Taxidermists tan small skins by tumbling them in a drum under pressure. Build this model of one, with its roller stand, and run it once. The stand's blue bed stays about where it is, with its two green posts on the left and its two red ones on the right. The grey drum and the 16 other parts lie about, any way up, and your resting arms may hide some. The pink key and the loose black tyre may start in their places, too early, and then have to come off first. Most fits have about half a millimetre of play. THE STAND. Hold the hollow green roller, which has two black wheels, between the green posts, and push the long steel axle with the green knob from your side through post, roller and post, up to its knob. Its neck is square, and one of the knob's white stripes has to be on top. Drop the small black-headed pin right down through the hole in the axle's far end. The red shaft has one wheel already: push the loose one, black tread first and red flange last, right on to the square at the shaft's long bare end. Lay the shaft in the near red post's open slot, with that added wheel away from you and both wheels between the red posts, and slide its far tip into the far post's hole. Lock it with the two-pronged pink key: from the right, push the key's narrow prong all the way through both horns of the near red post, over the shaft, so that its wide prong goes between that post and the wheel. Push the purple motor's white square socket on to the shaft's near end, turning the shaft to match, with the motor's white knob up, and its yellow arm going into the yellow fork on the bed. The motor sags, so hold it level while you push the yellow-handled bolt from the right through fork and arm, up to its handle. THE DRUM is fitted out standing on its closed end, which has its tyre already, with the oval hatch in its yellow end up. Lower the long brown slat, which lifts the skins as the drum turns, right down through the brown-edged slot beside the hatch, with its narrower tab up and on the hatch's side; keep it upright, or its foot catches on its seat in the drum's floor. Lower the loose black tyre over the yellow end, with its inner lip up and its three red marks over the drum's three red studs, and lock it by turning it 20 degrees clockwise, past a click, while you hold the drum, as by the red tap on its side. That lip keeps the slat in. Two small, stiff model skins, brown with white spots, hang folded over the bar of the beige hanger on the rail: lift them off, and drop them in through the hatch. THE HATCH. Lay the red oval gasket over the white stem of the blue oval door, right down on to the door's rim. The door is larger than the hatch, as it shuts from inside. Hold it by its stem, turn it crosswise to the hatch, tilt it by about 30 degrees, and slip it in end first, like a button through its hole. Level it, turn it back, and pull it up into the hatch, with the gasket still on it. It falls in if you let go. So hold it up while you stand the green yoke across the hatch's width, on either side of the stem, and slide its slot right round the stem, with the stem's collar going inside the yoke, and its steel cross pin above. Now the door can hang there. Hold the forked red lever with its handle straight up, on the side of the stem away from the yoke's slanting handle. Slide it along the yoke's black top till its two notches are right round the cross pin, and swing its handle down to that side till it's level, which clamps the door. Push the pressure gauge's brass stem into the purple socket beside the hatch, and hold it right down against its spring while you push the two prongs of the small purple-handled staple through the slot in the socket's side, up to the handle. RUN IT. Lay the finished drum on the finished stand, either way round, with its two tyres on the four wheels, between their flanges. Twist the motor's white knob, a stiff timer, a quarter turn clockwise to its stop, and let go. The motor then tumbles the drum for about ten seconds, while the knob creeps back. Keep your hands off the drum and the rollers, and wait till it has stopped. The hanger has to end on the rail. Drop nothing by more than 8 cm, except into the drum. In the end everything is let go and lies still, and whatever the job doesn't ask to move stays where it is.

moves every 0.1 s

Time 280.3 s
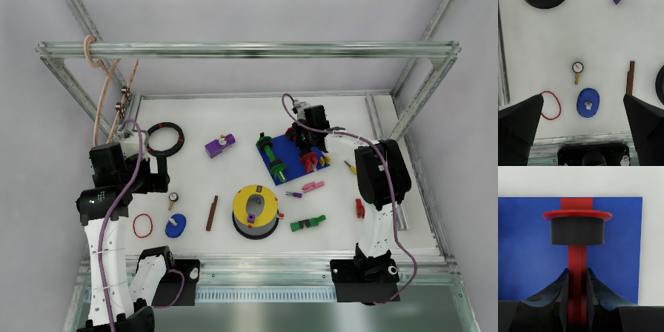C559 R539726420472571565593503537026 L425675354505567574600499494089

R500503500499500500516
R504516488494500498500
R507526478489500496500
R507526479490500496500
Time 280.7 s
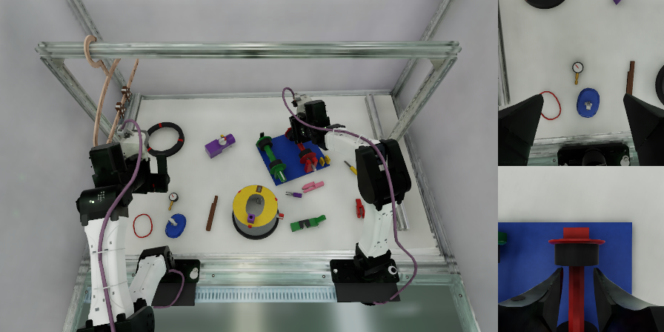C559 R537722423471566569593502537035 L425675354505567574600499494089

R507526479490500497500
R507523481490500497500
R505516486493500498500
R505500483494499498500
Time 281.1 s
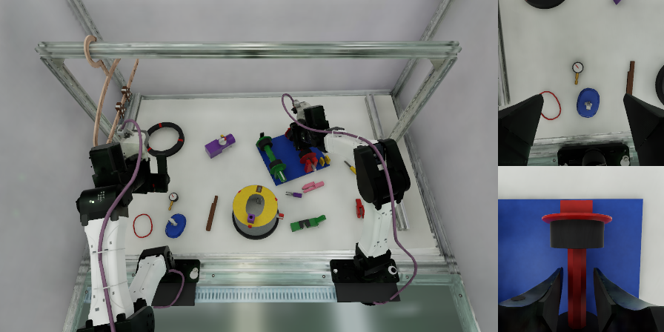C559 R539729418473573563593503537035 L425675354505567574600499494089

R507488478495499498500
R510473472495498497500
R511457470497497497500
R513443468497493495500
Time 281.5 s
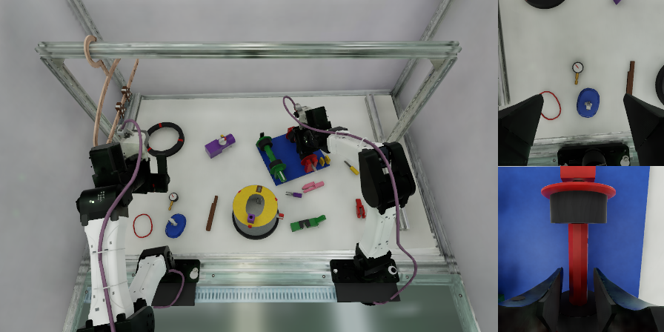C559 R542726410475579556593503537035 L425675354505567574600499494089

R514441466496489492500
R517435459495484489500
R519426456495480488500
R521424454497474486500
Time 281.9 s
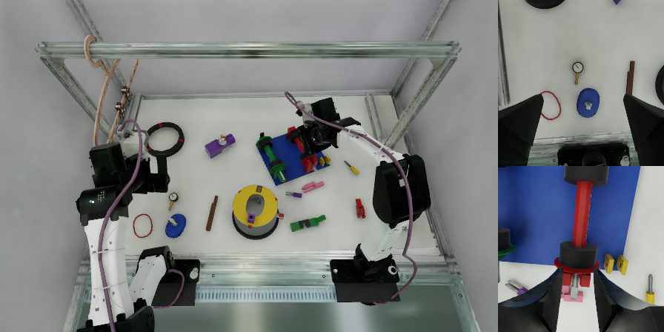C559 R546711399476585547588498548035 L425675354505567574600499494089

R522428454499469486500
R522452458499461483500
R522474461497455481500
R519498469496447481500
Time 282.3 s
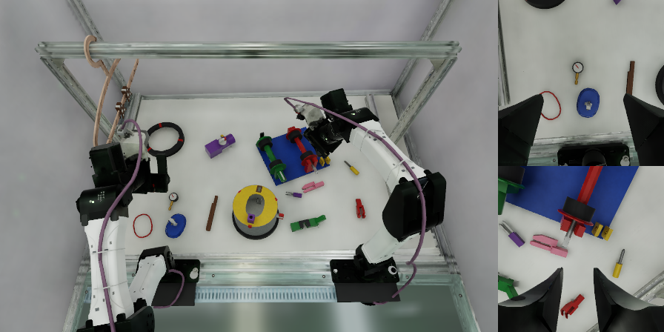C559 R551699390476589539571489570035 L425675354505567574600499494089

R516511475495441482500
R512524481495437485500
R508537483493435488500
R505548481490436492500
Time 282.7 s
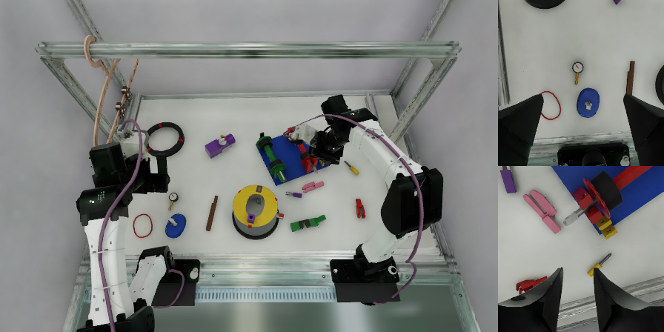C559 R556707383476596517516487598035 L425675354505567574600499494089

R503550478489439495500
R500542482491449499500
R497535487494458502500
R496529489496473503500
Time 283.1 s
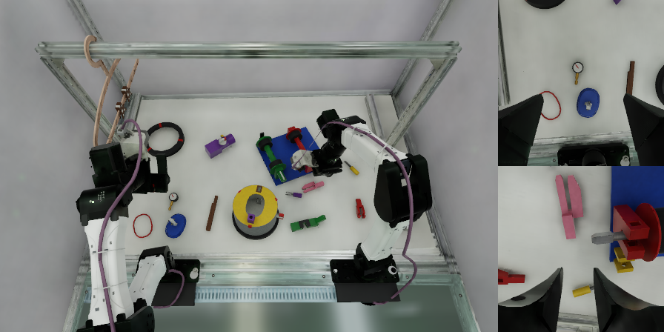C559 R557721379478597496471498596035 L425675354505567574600499494089

R496528489496485503500
R496518493498493503500
R496509499499496503500
R495501502501497503500
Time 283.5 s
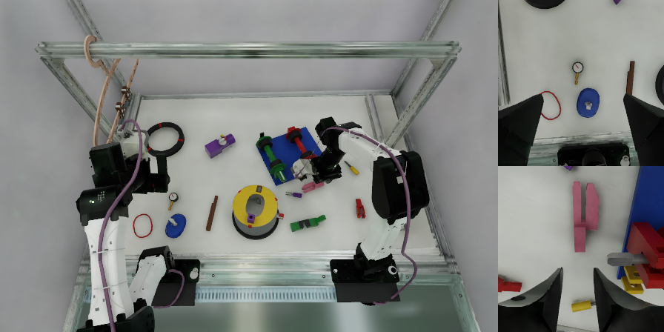C559 R557727376479597491464501593035 L425675354505567574600499494089

R495499501500498503500
R496499500500498503500
R496499499500498503500
R496499499500498502500
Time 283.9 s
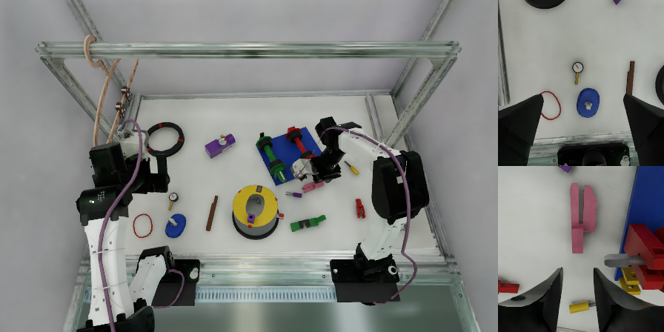C559 R557727377477597491463500593035 L425675354505567574600499494089

R498499499
hold
hold
hold
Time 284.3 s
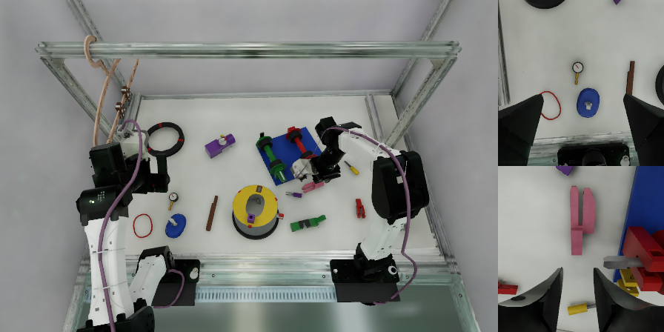C559 R556727376476597491462499593035 L425675354505567574600499494089

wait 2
R499508498
R498515498
R498517498499500500500
R498517501
R497517503
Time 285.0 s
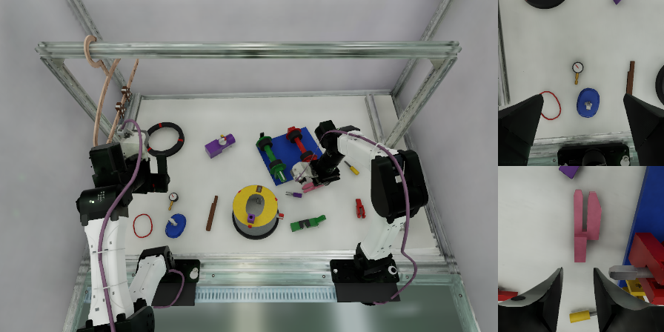C559 R556731376477597490462500593035 L425675354505567574600499494089

R497517502
R497514501
R497512501
R497511501
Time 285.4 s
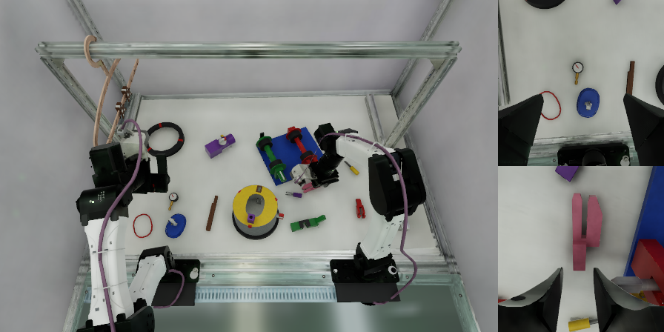C559 R556734376476597490462500593035 L425675354505567574600499494089

R496512500
R496513500
R496511500
R496508501
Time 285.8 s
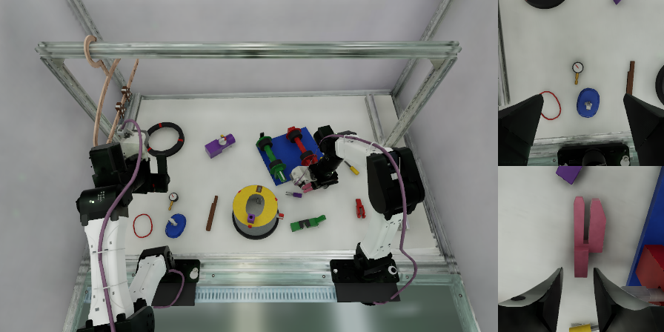C559 R556737375477597490462501593035 L425675354505567574600499494089

R496506501
R496504501
R496504501
R496504501
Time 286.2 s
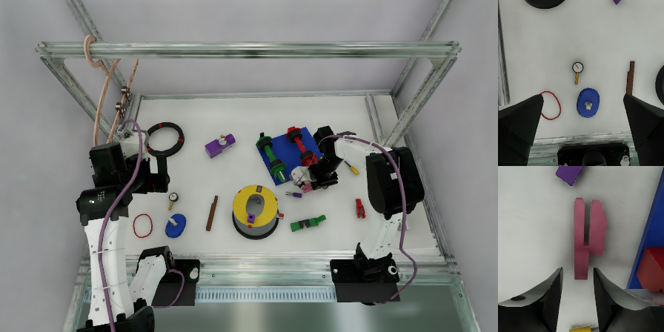C559 R556737375477597490462501593035 L425675354505567574600499494089

R497503501
R498502501
hold
hold
